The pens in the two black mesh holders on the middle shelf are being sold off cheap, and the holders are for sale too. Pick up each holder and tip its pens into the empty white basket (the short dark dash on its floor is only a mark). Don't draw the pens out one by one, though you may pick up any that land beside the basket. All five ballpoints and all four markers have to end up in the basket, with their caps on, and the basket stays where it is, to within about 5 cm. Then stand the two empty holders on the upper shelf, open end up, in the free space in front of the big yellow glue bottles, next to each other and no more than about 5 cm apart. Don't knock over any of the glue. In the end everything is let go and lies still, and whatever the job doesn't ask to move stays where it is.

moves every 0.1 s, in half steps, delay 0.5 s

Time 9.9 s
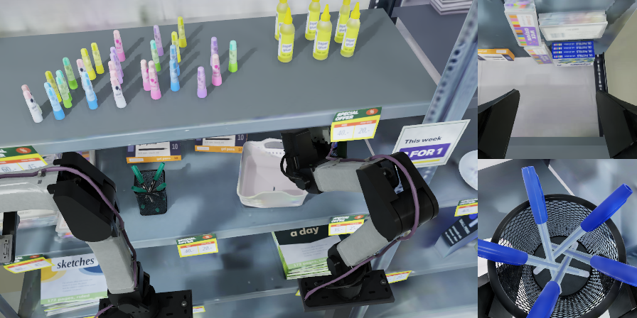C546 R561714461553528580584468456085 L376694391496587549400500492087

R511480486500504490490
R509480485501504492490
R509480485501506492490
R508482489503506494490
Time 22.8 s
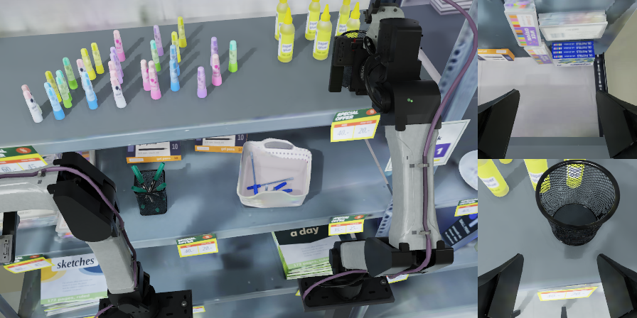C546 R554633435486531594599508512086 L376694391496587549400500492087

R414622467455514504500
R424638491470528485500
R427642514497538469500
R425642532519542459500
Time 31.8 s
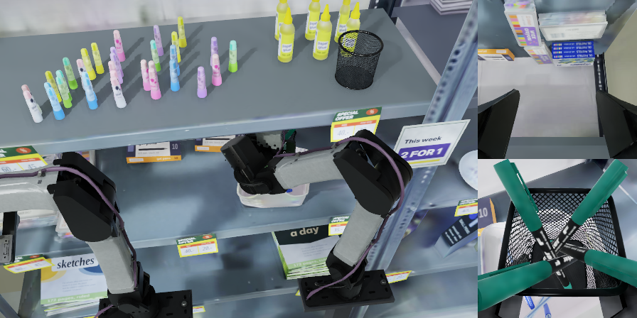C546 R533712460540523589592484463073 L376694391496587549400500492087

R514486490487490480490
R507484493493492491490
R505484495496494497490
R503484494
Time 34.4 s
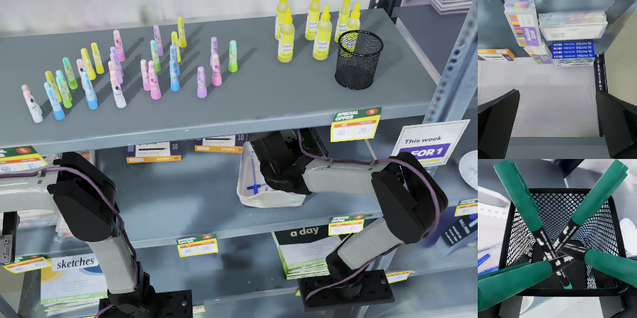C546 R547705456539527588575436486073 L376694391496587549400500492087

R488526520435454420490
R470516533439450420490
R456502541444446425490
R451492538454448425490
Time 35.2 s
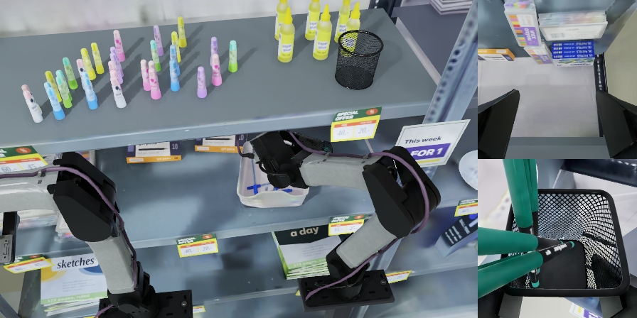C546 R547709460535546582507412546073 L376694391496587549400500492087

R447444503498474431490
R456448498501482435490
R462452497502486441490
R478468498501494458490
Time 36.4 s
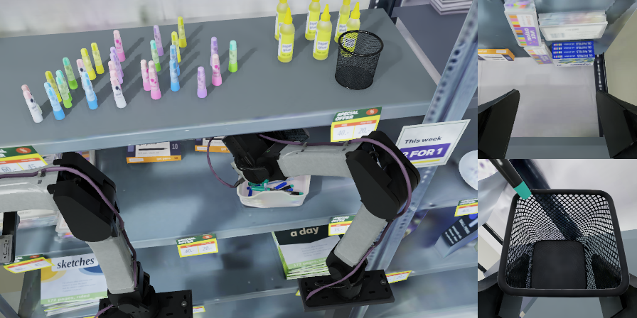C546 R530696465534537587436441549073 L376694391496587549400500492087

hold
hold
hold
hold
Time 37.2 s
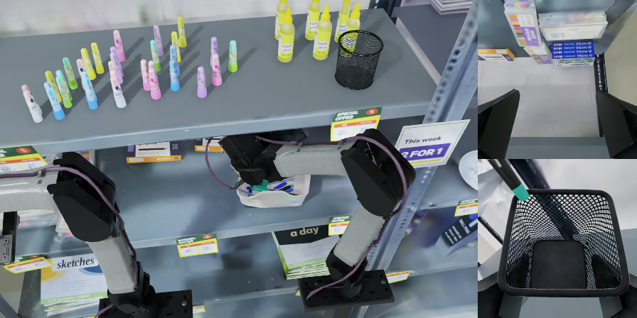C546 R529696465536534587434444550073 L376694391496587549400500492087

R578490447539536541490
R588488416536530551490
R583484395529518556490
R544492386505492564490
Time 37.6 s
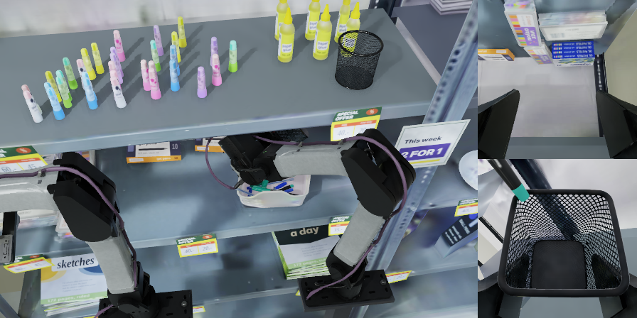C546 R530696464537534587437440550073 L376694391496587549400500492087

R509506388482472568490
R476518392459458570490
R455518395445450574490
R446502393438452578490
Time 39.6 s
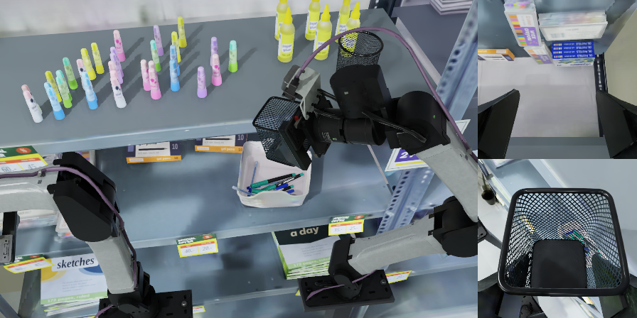C546 R520644412428538557558488581073 L376694391496587549400500492087

R531486623522534504490
R513506600518514499490
R498510581516498499490
R488508559516488501490
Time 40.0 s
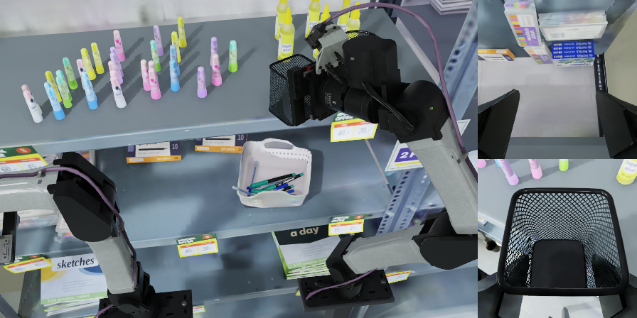C546 R529635429451528583587504550073 L376694391496587549400500492087

R484502546517484505490
R481500539517482505490
R482506533513482504490
R480506519510482504490
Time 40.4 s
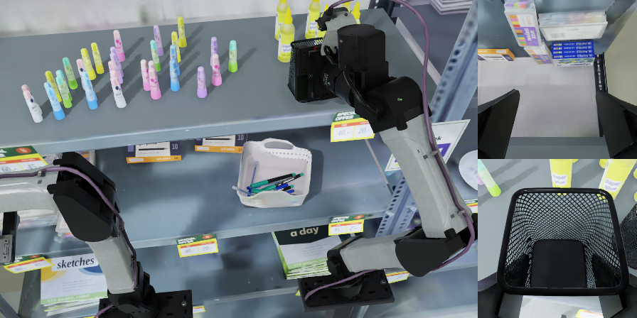C546 R538640445473529592596500528073 L376694391496587549400500492087

R480504509508484503490
R481504503504484503490
R482504501504486501490
R482504501504486501490
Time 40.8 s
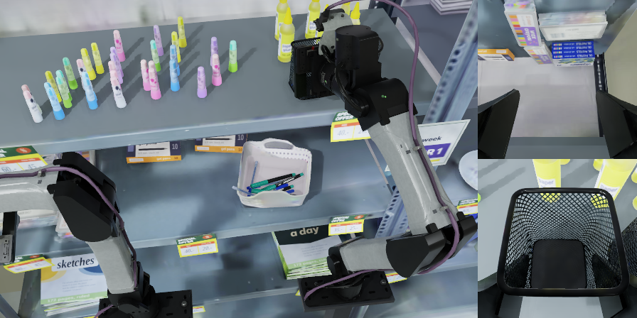C546 R539643452473526593596499528073 L376694391496587549400500492087

R482504501504486501490
R484504501504488503490
R486504500502490502490
R490504498500492502490
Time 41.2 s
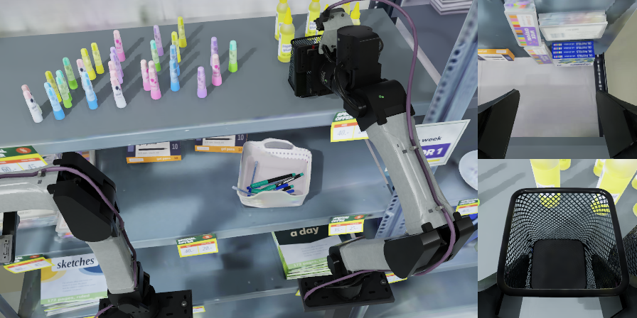C546 R538643453472525593596500529073 L376694391496587549400500492087

R492504499
R496504499
R498504500
R500504500
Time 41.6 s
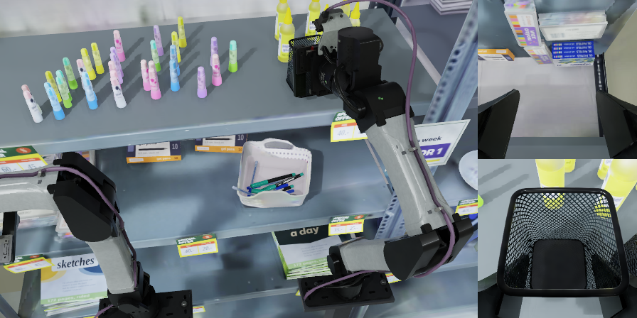C546 R537643454468523592595499533073 L376694391496587549400500492087

R502504500
R502504500
R502504500
R502504500
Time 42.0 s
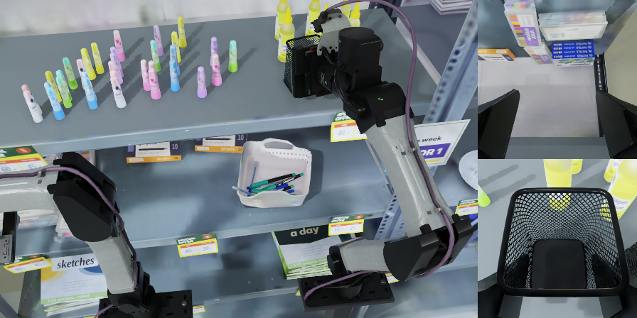C546 R536643454466523591594499535073 L376694391496587549400500492087

R502504500
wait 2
R502504500498502500515
R502504500498502500515
R502502500498502500514
R502494500
R502488500
R502484500506502501500
R502484500506502501500
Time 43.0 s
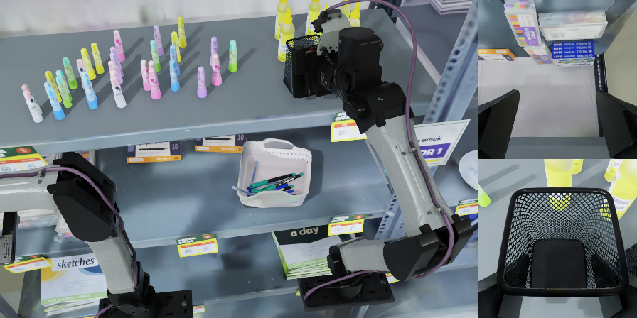C546 R536644453466524591594500535086 L376694391496587549400500492087

R500486500
R500486500
R507484483502500500500
R514484468500502498500
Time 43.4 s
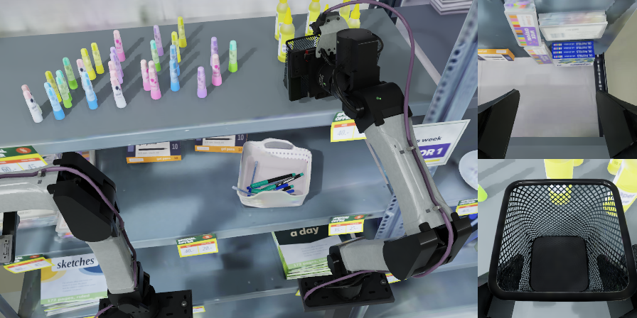C546 R536645454466526590594500535087 L376694391496587549400500492087

R522478441494500497500
R531476416489500494500
R535474407483500493500
R535484405479500490500
R530500422475500490500
R525512437475500490500
R515524462477500490500
R505532483479498492500
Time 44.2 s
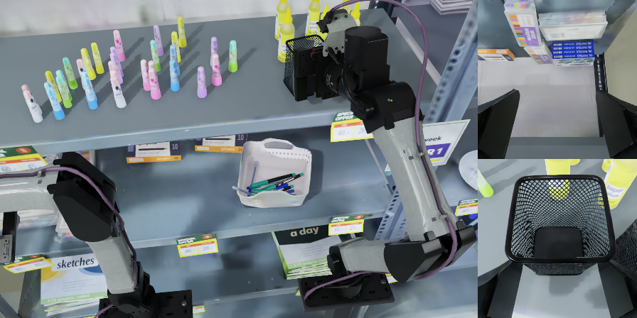C546 R539638445466526590594500535087 L376694391496587549400500492087

R501532494483498493500
R500524498489498494500
R500514498492500497500
R501510496
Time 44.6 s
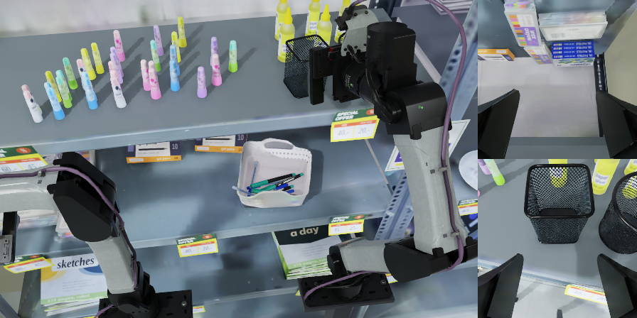C546 R544633434467530590594500535087 L376694391496587549400500492087

R500508498
R500504500
hold
hold
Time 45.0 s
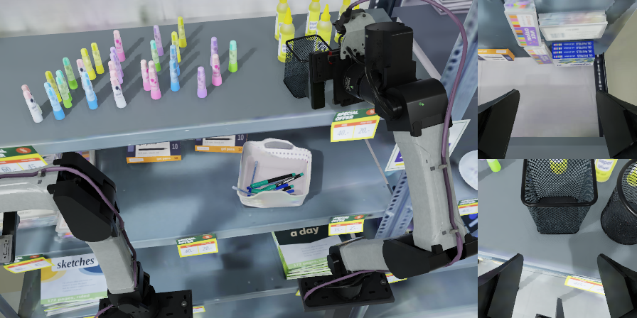C546 R544636433468535588594500535087 L376694391496587549400500492087

hold
hold
hold
hold
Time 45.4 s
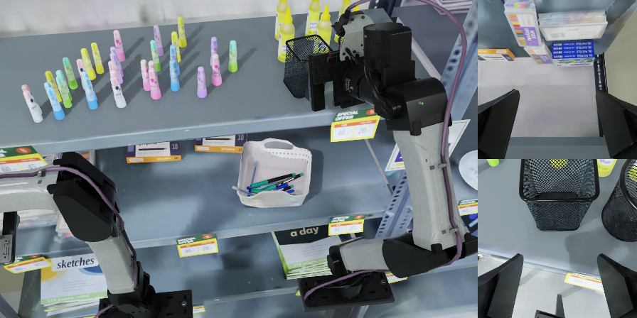C546 R544637433468538587594500535087 L376694391496587549400500492087

hold
hold
hold
hold
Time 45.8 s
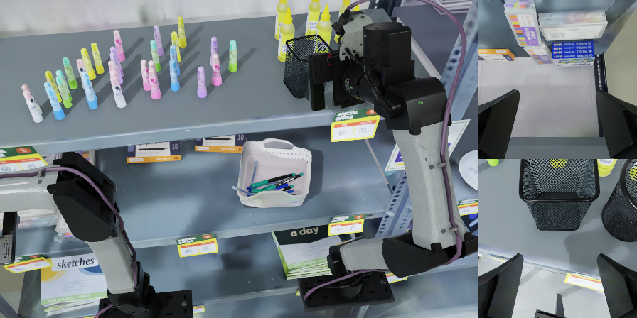C546 R544637433468538587594500535087 L376694391496587549400500492087

hold
hold
hold
hold
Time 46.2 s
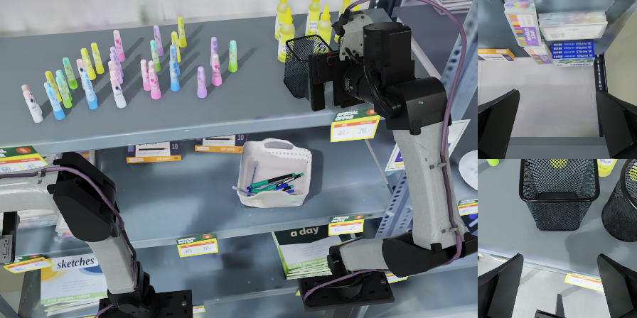C546 R544637433468538587594500535087 L376694391496587549400500492087

hold
hold
hold
hold
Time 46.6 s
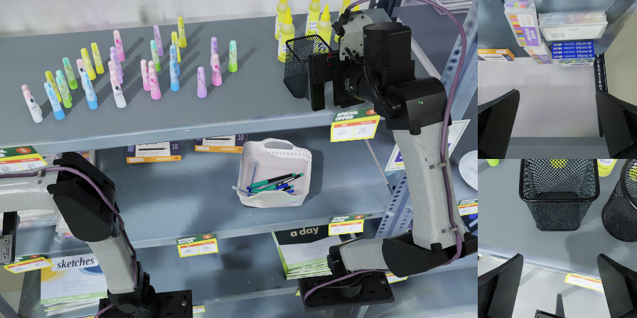C546 R544637433468538587594500535087 L376694391496587549400500492087

done
